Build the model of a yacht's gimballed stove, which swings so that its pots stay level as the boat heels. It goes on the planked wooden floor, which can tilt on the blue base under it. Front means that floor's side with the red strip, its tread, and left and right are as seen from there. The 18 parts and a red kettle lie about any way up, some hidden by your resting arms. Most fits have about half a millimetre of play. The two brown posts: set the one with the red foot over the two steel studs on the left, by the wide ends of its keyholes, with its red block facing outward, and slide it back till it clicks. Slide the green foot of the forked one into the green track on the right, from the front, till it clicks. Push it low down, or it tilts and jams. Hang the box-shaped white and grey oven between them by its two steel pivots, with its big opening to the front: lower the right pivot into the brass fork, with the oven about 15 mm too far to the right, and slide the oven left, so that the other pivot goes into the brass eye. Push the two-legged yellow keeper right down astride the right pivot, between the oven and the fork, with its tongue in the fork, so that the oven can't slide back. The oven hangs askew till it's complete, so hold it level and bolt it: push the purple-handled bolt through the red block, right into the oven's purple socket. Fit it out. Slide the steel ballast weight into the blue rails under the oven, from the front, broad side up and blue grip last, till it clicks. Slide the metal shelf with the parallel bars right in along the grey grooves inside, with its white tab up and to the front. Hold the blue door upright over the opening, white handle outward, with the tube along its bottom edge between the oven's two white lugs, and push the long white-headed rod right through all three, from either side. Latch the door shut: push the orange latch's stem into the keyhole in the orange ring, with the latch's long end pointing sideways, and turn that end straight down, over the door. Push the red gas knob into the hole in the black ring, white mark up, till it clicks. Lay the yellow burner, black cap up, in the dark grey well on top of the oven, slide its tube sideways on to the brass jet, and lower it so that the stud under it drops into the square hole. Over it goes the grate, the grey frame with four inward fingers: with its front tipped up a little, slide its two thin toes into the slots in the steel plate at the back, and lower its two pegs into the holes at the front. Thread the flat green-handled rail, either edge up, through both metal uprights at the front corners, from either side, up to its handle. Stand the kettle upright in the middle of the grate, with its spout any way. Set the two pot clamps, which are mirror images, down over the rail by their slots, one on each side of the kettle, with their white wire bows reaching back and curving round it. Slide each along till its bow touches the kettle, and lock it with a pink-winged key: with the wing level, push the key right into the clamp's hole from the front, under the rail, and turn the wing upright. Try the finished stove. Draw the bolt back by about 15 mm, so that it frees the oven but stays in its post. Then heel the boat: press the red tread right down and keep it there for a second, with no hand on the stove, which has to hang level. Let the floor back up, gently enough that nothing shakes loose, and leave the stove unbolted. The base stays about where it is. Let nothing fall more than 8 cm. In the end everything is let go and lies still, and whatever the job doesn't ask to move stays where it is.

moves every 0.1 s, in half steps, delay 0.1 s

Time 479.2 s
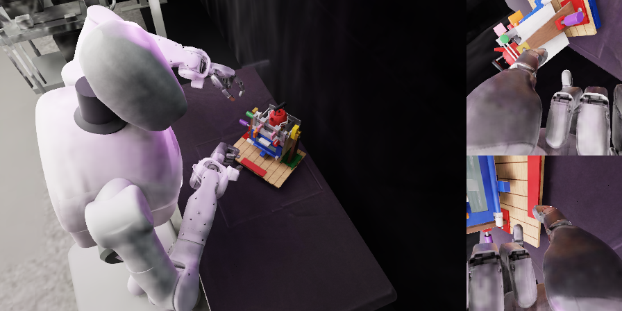C556 R503737410576557530516528405027e457717296 L500717474542567439559530575036e387652490

done
